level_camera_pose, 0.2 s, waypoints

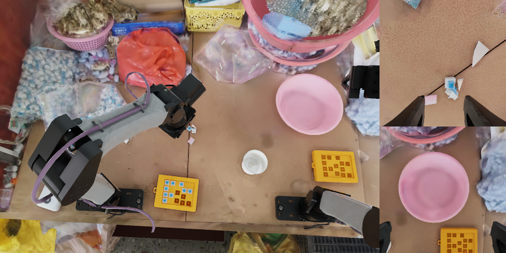R 409 543 288, 2 89 46, 100 0 -4, 90. L -32 773 270, 10 98 14, 61 -17 77, 33. Camera 842, 0 95 32, 100 0 0
R602636322502589546600500496090 L492693317510598514561483577033

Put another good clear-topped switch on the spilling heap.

L497697318511598518548479585033
